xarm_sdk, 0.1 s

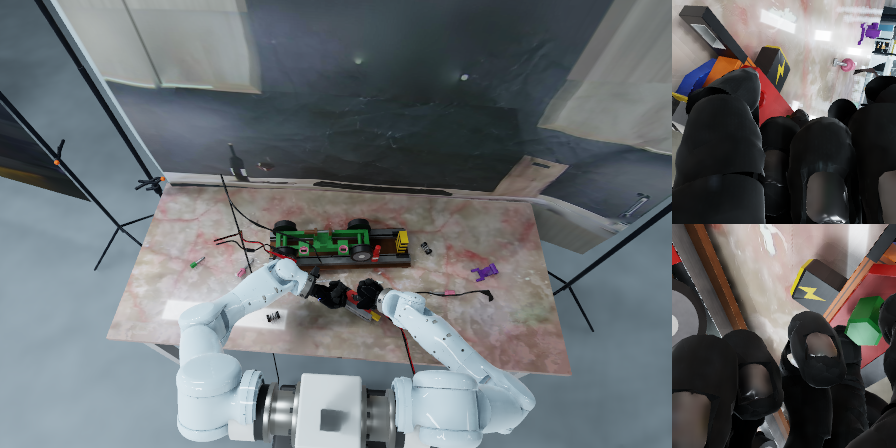R 374 -100 55, 0 0 -100, -73 -69 0, 15, tips -25 -128 201, -2 -152 185, -6 -127 125, 12 -123 117, 18 -112 91. L 403 -25 39, 34 -40 -85, -49 -85 20, 0, tips 14 142 198, 14 135 183, 4 121 123, 13 120 110, 29 119 94. Camera -91 -23 1274, 54 3 -84, 5 -100 0
right.set_servo_cartesian([373.8, -99.6, 55.2, -179.9, -0.2, -46.6])
right.set_gripper_position(132)
right.move_thumb(-24.7, -128.3, 201.0)
right.move_index(-1.7, -152.5, 184.7)
right.move_middle(-6.5, -127.1, 124.6)
right.move_ring(12.3, -123.0, 116.7)
right.move_little(18.3, -112.1, 91.3)
left.set_servo_cartesian([403.4, -24.6, 39.2, 166.6, -29.0, -23.6])
left.set_gripper_position(0)
left.move_thumb(14.0, 142.4, 198.1)
left.move_index(13.8, 134.7, 182.6)
left.move_middle(4.2, 120.8, 123.3)
left.move_ring(12.6, 119.8, 109.9)
left.move_little(28.6, 118.6, 94.4)

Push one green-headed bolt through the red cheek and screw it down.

right.set_servo_cartesian([373.8, -99.6, 55.1, -179.9, -0.2, -46.6])
right.set_gripper_position(0)
right.move_thumb(-25.1, -128.5, 200.9)
right.move_index(-1.8, -152.7, 184.8)
right.move_middle(-6.6, -127.1, 124.5)
left.set_servo_cartesian([403.4, -24.4, 39.0, 166.5, -29.0, -23.6])
left.move_thumb(13.8, 142.7, 198.1)
left.move_index(13.7, 135.3, 183.2)
left.move_little(28.4, 118.7, 94.2)
